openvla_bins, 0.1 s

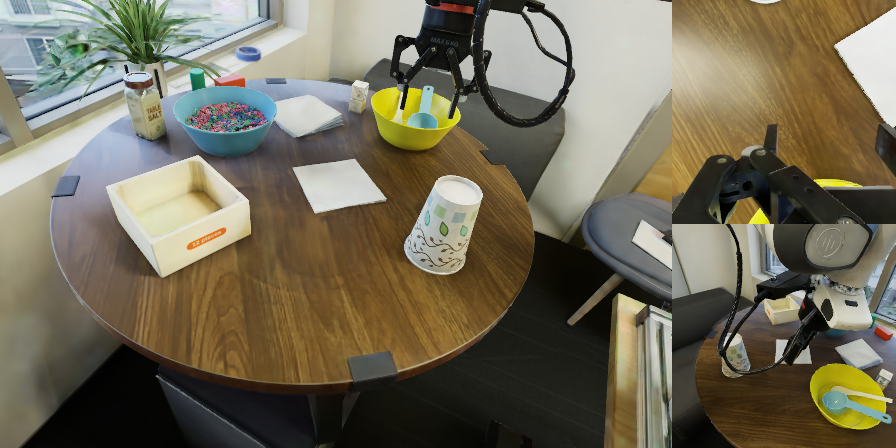R 144 -179 625, -15 88 44, -97 -21 9, 72. Camera 400, 10 -74 -67

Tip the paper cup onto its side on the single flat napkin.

129 134 120 118 126 128 211
